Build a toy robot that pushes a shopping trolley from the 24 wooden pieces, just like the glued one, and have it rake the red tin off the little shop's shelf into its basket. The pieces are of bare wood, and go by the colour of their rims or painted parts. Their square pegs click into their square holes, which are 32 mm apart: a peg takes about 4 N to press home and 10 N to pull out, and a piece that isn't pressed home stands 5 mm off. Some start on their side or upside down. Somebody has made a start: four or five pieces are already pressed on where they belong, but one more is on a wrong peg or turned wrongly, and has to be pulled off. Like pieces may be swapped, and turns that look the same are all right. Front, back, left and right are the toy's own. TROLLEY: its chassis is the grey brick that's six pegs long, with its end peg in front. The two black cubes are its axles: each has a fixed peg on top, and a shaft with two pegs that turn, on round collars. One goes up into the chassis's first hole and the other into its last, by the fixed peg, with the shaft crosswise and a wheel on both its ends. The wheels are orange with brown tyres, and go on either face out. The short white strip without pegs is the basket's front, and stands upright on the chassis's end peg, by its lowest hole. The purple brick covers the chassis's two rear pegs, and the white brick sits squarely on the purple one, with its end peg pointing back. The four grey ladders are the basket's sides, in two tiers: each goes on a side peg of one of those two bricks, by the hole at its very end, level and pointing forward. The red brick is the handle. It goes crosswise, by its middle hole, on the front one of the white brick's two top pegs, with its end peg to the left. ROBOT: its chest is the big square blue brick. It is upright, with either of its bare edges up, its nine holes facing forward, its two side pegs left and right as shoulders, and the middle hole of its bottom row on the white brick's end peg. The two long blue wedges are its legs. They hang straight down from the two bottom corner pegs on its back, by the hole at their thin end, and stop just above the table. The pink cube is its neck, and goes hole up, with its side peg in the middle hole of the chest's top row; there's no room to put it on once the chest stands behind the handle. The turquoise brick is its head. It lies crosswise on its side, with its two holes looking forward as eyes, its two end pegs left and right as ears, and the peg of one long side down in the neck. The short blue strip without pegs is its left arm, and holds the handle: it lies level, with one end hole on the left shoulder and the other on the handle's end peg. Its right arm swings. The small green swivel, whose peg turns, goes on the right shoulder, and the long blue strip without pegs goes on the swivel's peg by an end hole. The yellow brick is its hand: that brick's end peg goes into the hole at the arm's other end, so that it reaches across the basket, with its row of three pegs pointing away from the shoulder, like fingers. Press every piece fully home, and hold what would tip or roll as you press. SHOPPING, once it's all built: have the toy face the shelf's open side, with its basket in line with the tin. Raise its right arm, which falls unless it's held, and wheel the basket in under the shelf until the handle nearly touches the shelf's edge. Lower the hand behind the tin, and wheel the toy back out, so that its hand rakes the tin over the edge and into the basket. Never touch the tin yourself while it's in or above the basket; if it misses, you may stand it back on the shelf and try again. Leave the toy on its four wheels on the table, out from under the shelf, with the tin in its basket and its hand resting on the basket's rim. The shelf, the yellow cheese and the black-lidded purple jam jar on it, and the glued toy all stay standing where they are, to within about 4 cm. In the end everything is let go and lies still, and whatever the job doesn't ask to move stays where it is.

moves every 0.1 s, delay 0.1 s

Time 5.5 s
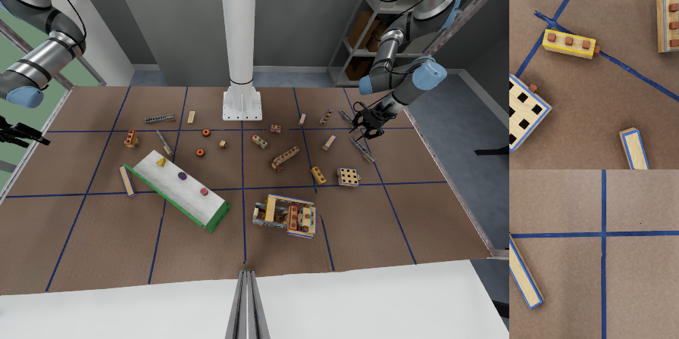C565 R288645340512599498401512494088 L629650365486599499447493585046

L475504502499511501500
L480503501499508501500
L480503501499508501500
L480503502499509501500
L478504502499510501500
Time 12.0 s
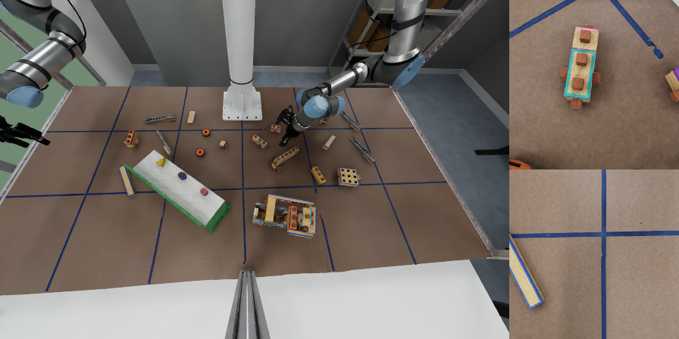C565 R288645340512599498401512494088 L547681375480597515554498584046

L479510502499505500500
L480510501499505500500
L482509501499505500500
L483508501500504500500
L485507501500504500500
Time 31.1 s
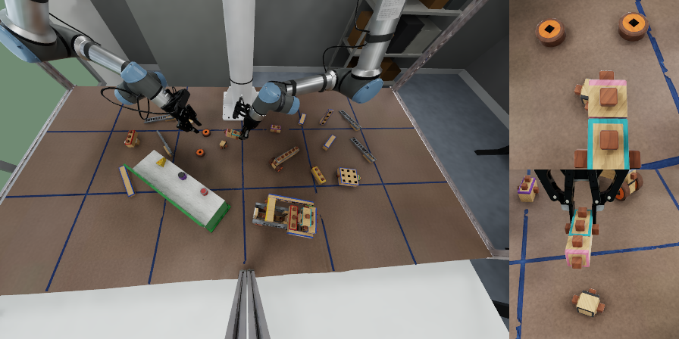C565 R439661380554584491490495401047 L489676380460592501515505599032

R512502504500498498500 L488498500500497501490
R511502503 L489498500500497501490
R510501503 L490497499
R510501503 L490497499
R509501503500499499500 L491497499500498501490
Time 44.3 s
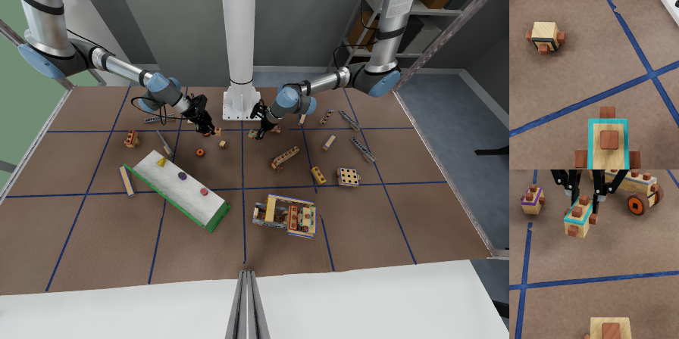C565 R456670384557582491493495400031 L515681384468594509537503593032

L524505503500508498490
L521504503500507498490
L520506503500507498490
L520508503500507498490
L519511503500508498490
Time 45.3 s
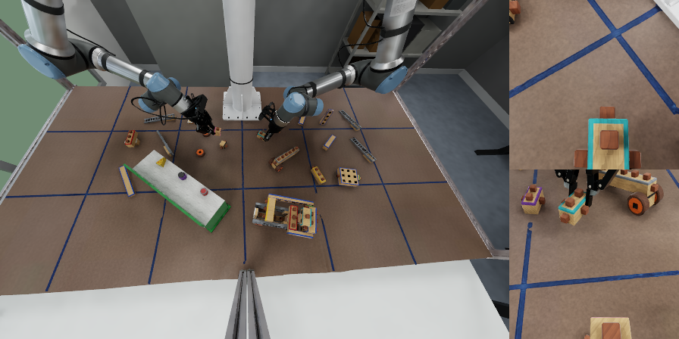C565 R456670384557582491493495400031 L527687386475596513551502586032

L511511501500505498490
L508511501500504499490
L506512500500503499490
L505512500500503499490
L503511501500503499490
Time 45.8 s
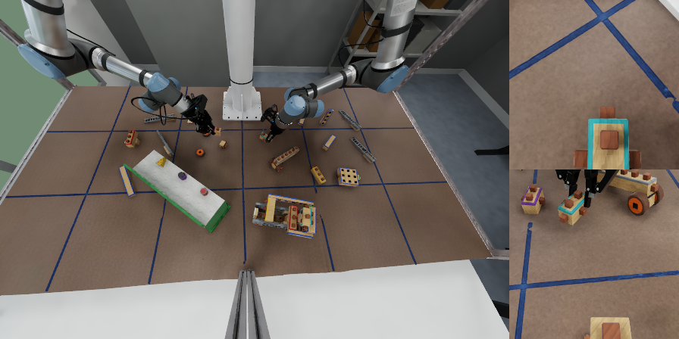C565 R456670384557582491493495400031 L530691386477596514555501584032

L503511501500503499490
L502510501
L501508500
L500507500
L500506499
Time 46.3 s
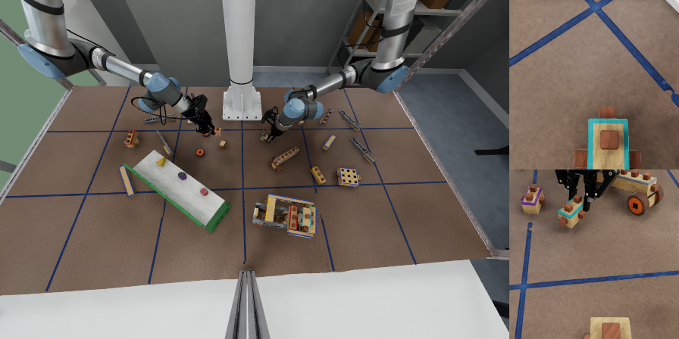C565 R456670384557582491493495400031 L531694387478596515557500582032

L499506499
L499506499
L499505499
L499505499
L499504500
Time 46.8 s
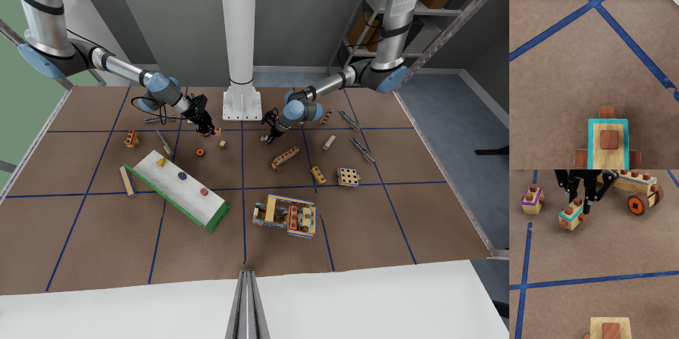C565 R456670384557582491493495400031 L531696387478596515557500582032

L499504500
L499504500
L499504499
L499504499
L499503499
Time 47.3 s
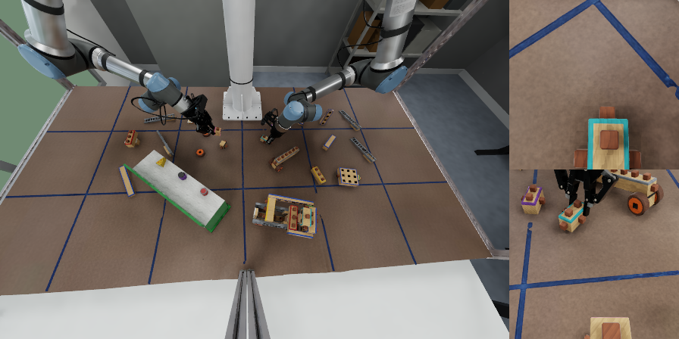C565 R456670384557582491493495400031 L531697387478596515557500582032

L499503499
L499503499
L499504499
L498503499
L498502500
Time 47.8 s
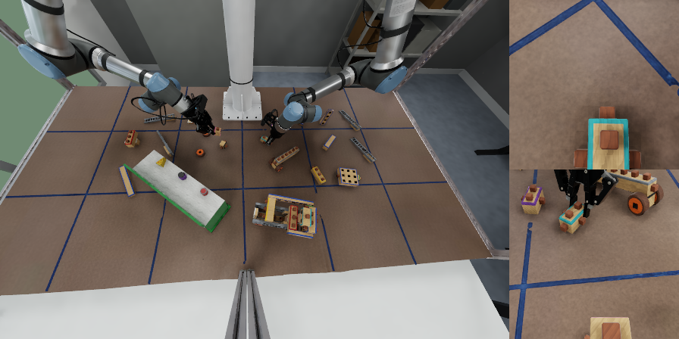C565 R456670384557582491493495400031 L532698387478596515557500582032

L498501500
L499500500500501500514
L499500499500501500511
L499500499500501500511
L499500499500500500511
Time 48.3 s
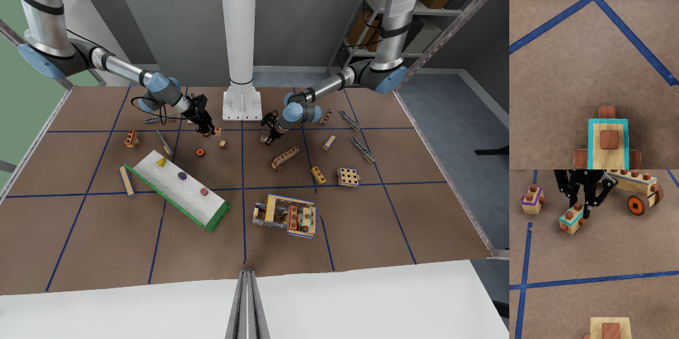C565 R456670384557582491493495400031 L531698387478596515557500582035

L500500500500500500508
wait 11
R494499501501501501490 L500495499
R488498501 L502490498
R484497502501501503490 L503486497
R480497502502502505490 L505484497
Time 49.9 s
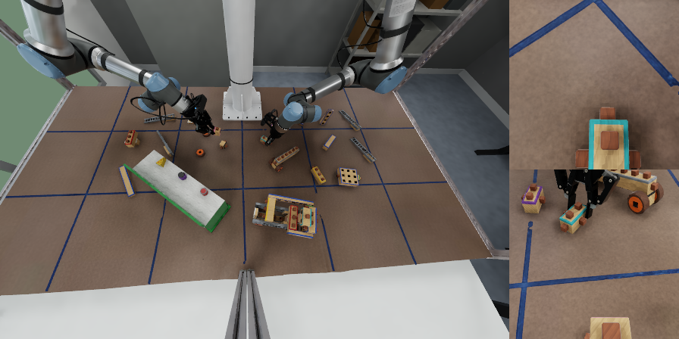C565 R454669384557582492492495400031 L531697386478596515557500582043

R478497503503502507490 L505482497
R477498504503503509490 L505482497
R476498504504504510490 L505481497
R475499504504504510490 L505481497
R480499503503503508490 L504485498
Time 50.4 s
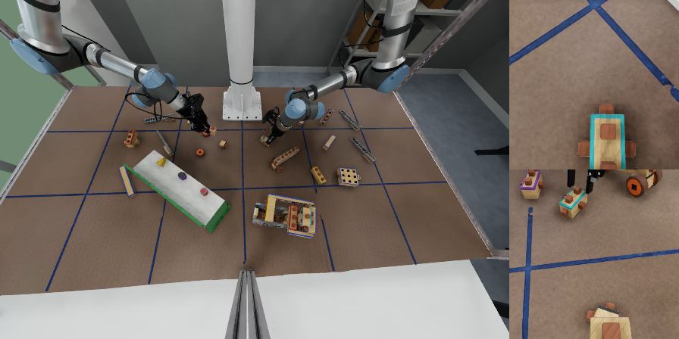C565 R448669385549587493490498401031 L533691385478596515557500582043

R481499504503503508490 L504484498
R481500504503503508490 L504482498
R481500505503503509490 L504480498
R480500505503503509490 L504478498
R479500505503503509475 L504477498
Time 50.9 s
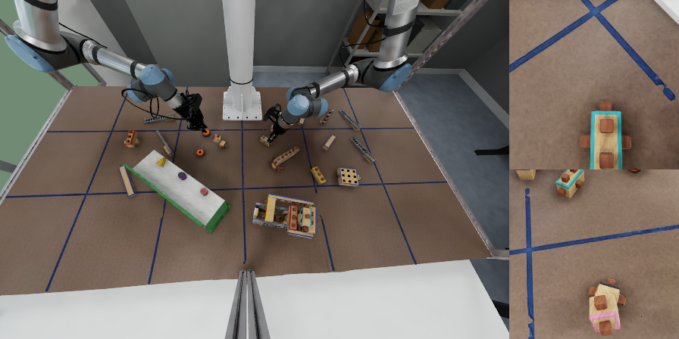C565 R442669387541591494487500401019 L534686385478596515557500582043

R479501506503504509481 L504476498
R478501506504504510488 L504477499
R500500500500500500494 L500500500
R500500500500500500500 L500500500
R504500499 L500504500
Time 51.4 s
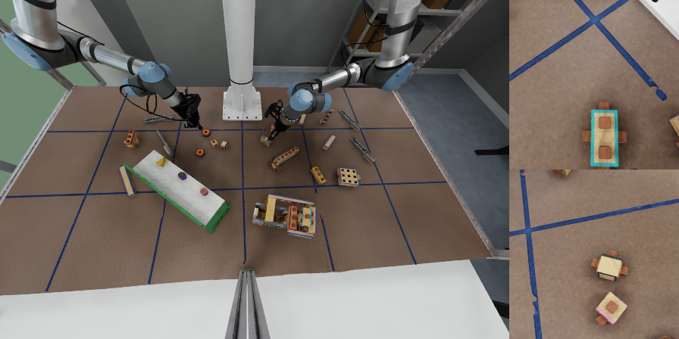C565 R438669388535594496484501401000 L534681384478596515557500582043

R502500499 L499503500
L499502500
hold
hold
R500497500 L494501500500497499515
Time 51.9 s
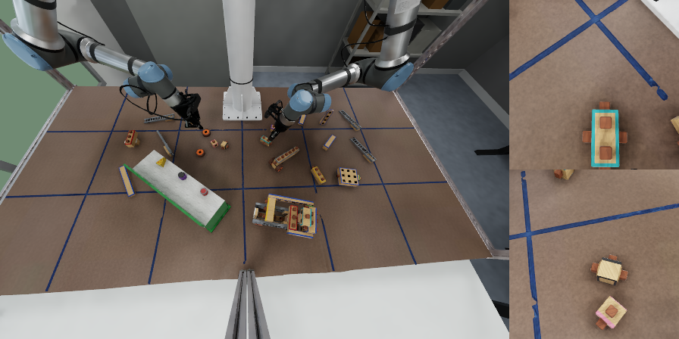C565 R438669388536593495485501401000 L534681384478596515557500582043

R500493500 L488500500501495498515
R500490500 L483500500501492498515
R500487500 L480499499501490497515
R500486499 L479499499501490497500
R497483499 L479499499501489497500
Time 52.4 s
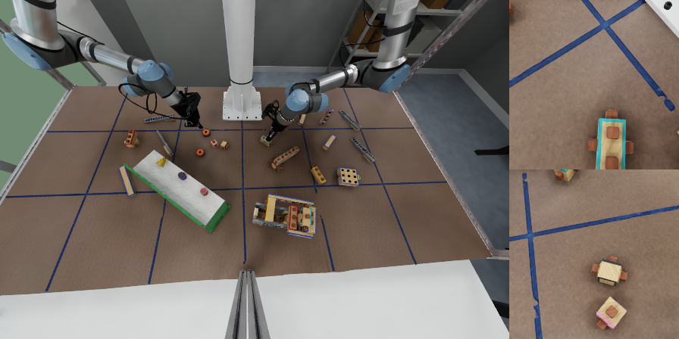C565 R438667388536593495485501401000 L530681384479597515552499586058

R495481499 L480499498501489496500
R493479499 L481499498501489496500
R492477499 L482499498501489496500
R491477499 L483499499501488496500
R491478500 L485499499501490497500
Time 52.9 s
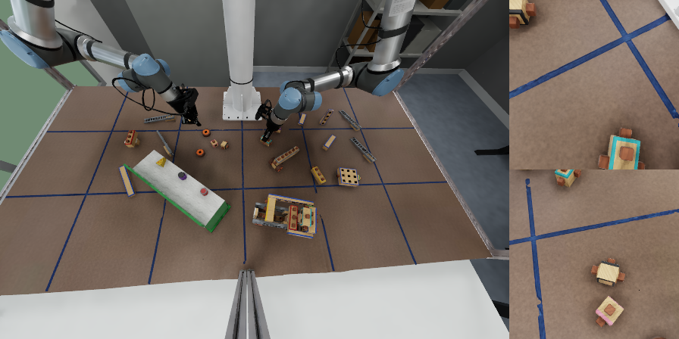C565 R437661388536593495485501401000 L524680384481597513542496591058

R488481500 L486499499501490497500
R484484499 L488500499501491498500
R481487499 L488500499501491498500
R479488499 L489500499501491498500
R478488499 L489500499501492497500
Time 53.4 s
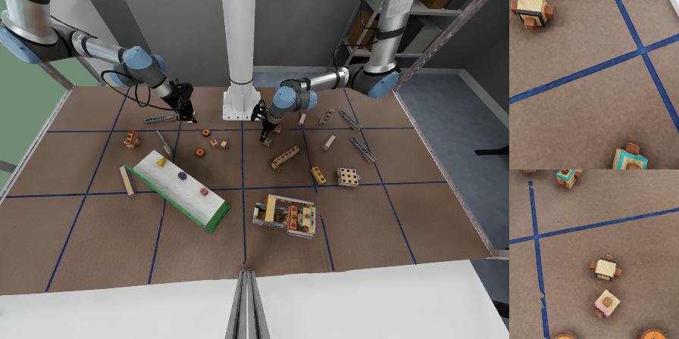C565 R432656388536593495485501401000 L519680384481597513532494594058

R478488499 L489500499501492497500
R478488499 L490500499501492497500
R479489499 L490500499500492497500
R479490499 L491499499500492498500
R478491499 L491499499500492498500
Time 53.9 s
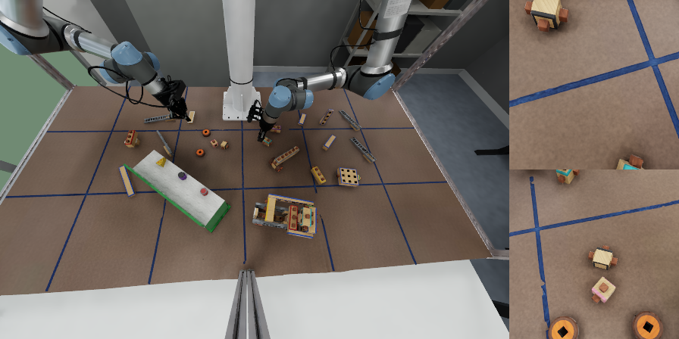C565 R426653387536593495485501401000 L516680384483598512524492597058

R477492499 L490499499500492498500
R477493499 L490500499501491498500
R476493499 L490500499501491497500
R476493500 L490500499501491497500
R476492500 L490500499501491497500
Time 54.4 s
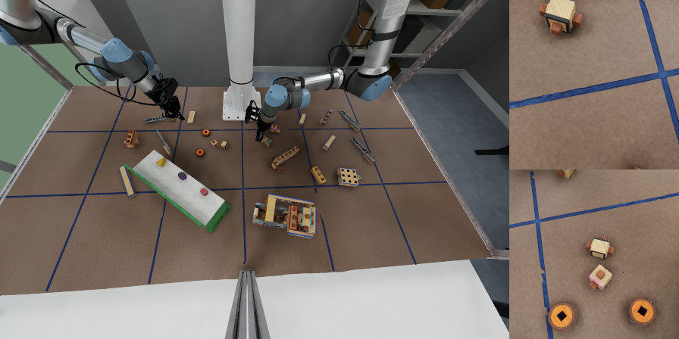C565 R419652387536593495485501401000 L513680384484598511515491598058

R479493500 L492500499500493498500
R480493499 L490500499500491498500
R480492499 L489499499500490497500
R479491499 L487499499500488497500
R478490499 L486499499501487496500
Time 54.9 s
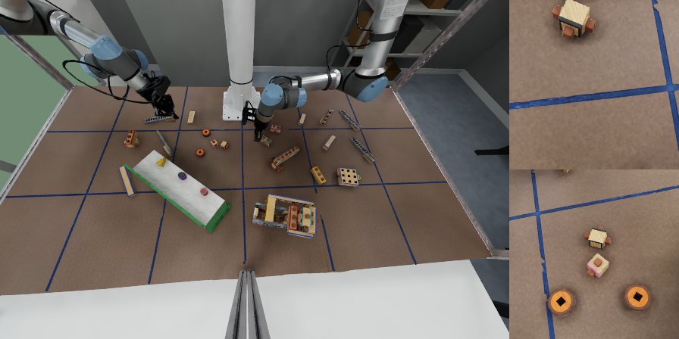C565 R412650387536593495485501401000 L510679383485598510506490599058

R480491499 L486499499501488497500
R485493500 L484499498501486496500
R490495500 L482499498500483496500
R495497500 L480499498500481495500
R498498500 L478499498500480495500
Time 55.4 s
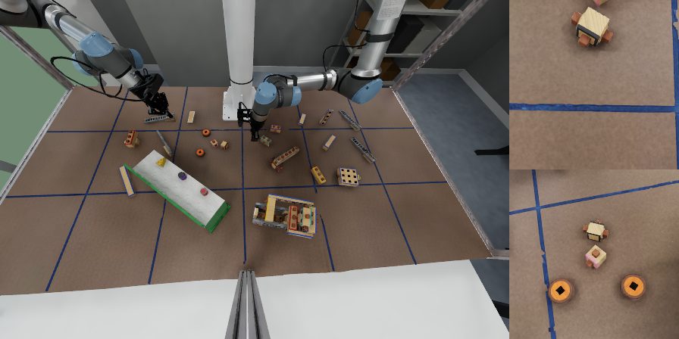C565 R407648387536593495485501401000 L504679383488599509488490599058

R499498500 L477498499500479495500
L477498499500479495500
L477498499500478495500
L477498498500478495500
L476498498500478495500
